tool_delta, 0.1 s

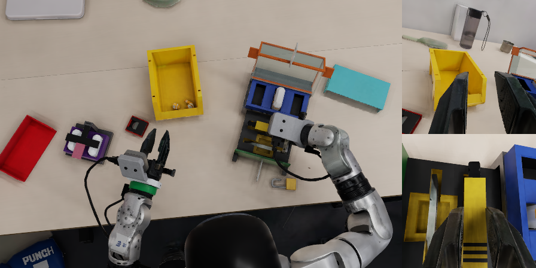R 167 879 255, -61 71 35, 27 -23 94, 20. L -85 763 209, 27 1 96, 93 -26 -26, 23. Camera 930, 0 96 26, 100 0 0

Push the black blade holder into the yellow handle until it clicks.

R495505497498498499480 L498507499498499498501
